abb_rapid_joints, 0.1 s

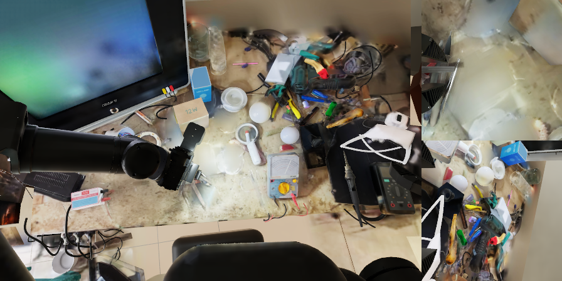R joints 36 -26 -77 -151 -27 69 70, 267 -445 265, 75 30 -59, 38 -92 1, 94. L joints 72 147 48 -125 142 17 49, 327 73 37, 17 -10 -98, -51 -86 0, 28. Camera 163 21 777, 33 -4 -94, -11 -99 0
T_ROB_R: MoveAbsJ [36.1,-26.4,-76.9,-150.7,-26.8,69.4,69.8], vmax, fine, tool0;
T_ROB_R: g_MoveTo 94.4;
T_ROB_L: MoveAbsJ [72.1,146.6,48.0,-124.7,141.7,17.5,49.4], vmax, fine, tool0;
T_ROB_L: g_MoveTo 28.0;

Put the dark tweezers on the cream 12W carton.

T_ROB_L: g_MoveTo 27.5;
